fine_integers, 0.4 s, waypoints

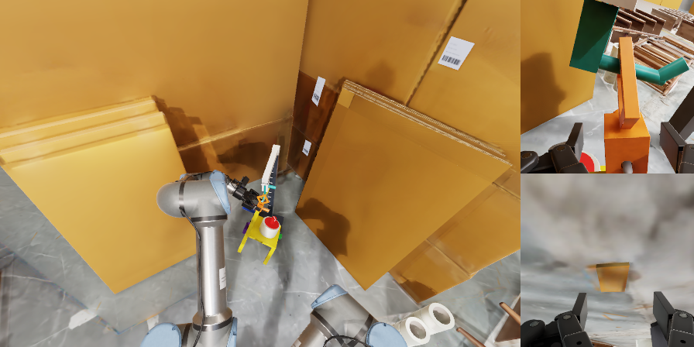R -272 51 66, 17 -69 -70, 97 24 0, 60. L 639 29 591, -36 -85 -37, -92 27 27, 68. Camera -73 52 1576, 70 -1 -72, 0 -100 2
-27175,5092,6600,15057,19293,-6276,5996,63941,2902,59087,13398,-14839,5704,6777

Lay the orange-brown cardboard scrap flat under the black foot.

-26929,2072,3606,14949,19351,-6232,5987,65574,6666,60794,13391,-14847,5721,6819
